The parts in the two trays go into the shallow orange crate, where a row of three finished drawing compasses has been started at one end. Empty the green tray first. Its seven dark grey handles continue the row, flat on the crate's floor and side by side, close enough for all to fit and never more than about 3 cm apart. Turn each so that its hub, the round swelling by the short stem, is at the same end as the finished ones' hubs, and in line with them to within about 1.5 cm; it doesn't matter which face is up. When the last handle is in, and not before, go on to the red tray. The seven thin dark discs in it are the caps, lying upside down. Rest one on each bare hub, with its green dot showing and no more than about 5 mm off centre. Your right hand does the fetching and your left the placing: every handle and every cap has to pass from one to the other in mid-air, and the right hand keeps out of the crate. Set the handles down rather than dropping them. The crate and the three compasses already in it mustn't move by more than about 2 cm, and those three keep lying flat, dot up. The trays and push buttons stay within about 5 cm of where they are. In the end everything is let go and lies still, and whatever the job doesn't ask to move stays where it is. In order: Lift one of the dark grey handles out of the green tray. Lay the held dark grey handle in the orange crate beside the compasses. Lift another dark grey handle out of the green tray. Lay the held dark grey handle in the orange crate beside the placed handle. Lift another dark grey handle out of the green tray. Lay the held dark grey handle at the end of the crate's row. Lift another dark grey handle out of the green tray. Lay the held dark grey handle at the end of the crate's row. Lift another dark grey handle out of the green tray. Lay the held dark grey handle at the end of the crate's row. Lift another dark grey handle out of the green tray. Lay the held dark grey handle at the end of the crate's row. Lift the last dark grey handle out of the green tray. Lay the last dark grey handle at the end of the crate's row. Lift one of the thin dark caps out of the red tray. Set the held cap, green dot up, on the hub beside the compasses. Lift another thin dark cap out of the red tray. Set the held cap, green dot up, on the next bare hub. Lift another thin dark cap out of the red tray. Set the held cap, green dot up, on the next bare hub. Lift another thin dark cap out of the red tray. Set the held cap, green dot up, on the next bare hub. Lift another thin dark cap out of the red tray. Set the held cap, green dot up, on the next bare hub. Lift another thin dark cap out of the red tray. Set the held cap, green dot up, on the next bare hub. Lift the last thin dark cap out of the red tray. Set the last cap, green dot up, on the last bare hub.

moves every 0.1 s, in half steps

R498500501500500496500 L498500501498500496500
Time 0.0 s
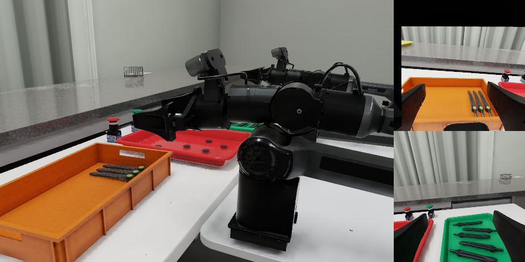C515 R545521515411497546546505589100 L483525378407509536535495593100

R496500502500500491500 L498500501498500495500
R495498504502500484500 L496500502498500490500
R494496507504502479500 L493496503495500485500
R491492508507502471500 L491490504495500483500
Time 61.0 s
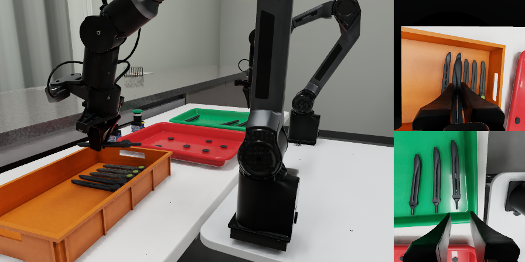C515 R553550510499600505589503455027 L452548399475594523526483595013

R506534550524500490500 L447526464482508530490
R503534547523498492500 L450528472483508527490
R504534544522496490500 L453530473484508524490
R501530543521496493500 L455526476486508523490
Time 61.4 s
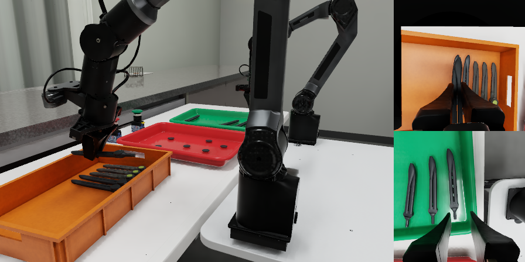C515 R555554512503600509589501454027 L450552396472594519528489595013

R501526541519494494500 L455522478486510523490
R502524539519494494500 L455520478487510525490
R502524539519494494500 L456518480489510525490
R502526539518494492500 L458518479488510523490
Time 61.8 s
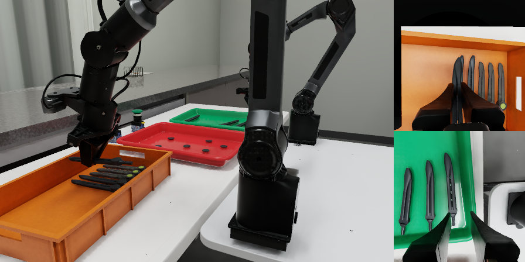C515 R556557513506599511588500453027 L448555395469594517530493595013

R499520538517494495500 L460514483490508522490
R496516535516492497500 L460508485490508522490
R495512533514492498500 L462504488492508521490
R495510533514492498500 L462502488494506520490
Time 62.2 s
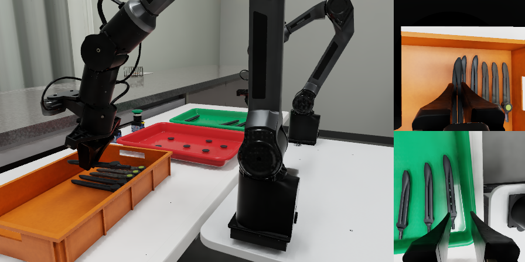C515 R557558513507599512588499453027 L448556394468594515532495595013

R495510533514492498500 L465502489495506518490
R494510531514492498500 L465502489495506518490
R495506528513492499500 L468500492495506518490
R498502521510494498500 L472498497497504514490
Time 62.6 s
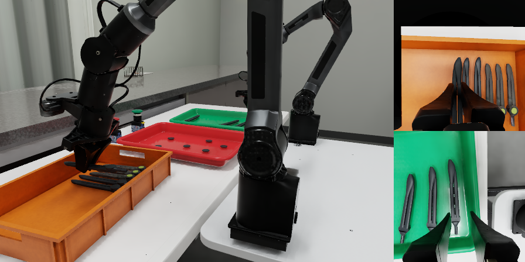C515 R556559516507598516589501455027 L446557393465593514534499594013

R499500513506496499500 L478496499499502512490
R499500507 L486494502501500508490
L492496501
L496498502
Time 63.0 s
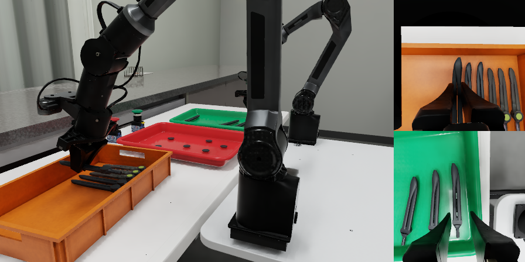C515 R556559517507598519590502456027 L444556393462591514535500594013

hold
hold
R499508503 L500508500
R497516503 L500518500
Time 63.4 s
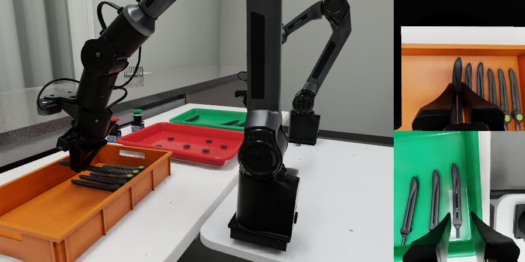C515 R556560517507598519590502456027 L444557393461591514535500594013

R495524504 L503530501
R493528505500502500500 L503536501
R493528505 L503536501
R495526504 L501532502
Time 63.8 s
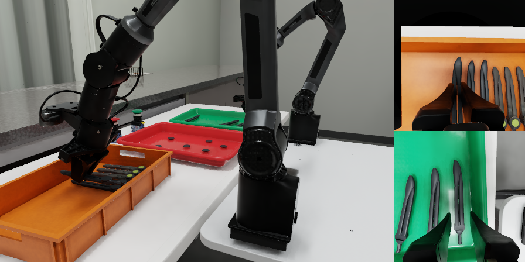C515 R555564518508598518590501456027 L444562392461591514535501594013

R499518503 L501520502
R501514502 L501518502
R501514502 L501516502
R501514502 L501516502
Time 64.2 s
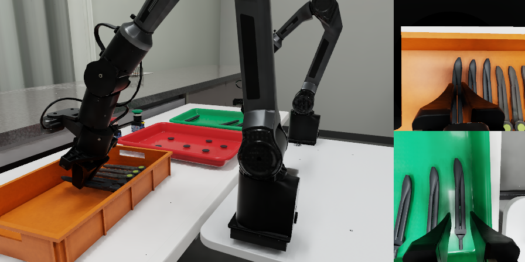C515 R555567518508598519590501456027 L444565392461591514535501594013

R501514502 L501516502
R503512501 L501516502
R503510501 L501514502
R503510501 L501512502
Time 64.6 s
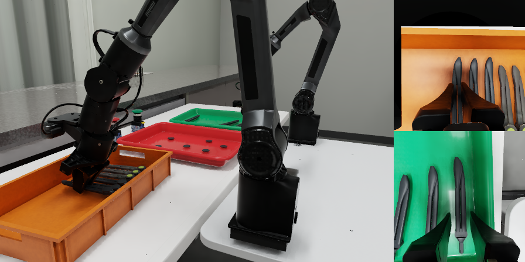C515 R554568518508598519590501456027 L444568392461591514535501594013

R503508501 L501508502
R504508500 L501504502
R504508500
R504508500
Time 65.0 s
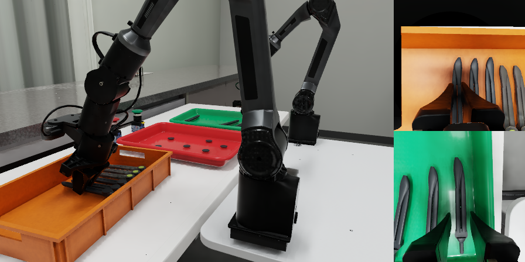C515 R554568518508598519590502456027 L444568392461591514535500594013

R504508500499502498480 L503502501501498497514
R504508500499502498480 L502502499499498498508
R502504499498502501491
R502502499
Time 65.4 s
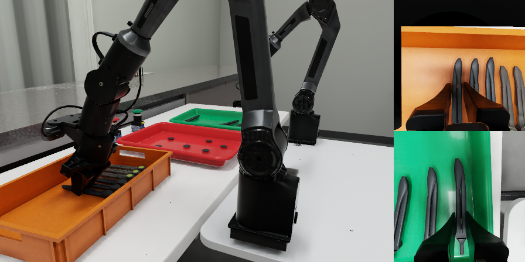C515 R555568518509598519590501456012 L444568392461591514533500594020

hold
hold
hold
hold
